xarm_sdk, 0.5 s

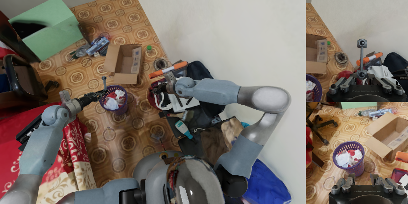R 546 24 284, 39 50 -77, 60 -77 -20, 35. L 533 302 386, 57 -61 -55, -40 -79 47, 24. Camera 116 87 1230, 34 -5 -94, -16 -99 0
right.set_servo_cartesian([546.1, 24.4, 283.7, -165.5, -37.1, 29.1])
right.set_gripper_position(291)
left.set_servo_cartesian([532.5, 301.8, 385.8, 139.8, -43.7, 3.5])
left.set_gripper_position(196)

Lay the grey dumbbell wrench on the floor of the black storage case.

right.set_servo_cartesian([528.3, -24.7, 241.6, -169.2, -31.8, 29.1])
right.set_gripper_position(293)
left.set_servo_cartesian([510.6, 358.2, 377.4, 150.3, -39.2, -8.5])
left.set_gripper_position(0)
